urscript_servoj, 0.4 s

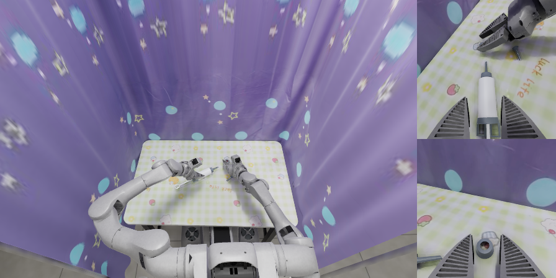R joints -74 -20 -24 -104 31 -48 -14, 668 -65 31, 79 27 -56, 32 -95 0, 50. L joints 25 66 70 -123 -51 54 -14, 555 117 94, 42 -38 -82, -86 -45 -23, 62. Camera -117 48 1255, 62 1 -78, -2 -100 -3
servoj([-1.2853, -0.3423, -0.4232, -1.8103, 0.5417, -0.8304, -0.2386]) # right
rq_move(148) # right
servoj([0.4309, 1.1606, 1.2221, -2.1437, -0.8918, 0.9499, -0.2406]) # left
rq_move(123) # left

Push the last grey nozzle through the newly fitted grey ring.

servoj([-1.2901, -0.3436, -0.4346, -1.7946, 0.5331, -0.8082, -0.2310]) # right
rq_move(145) # right
rq_move(122) # left
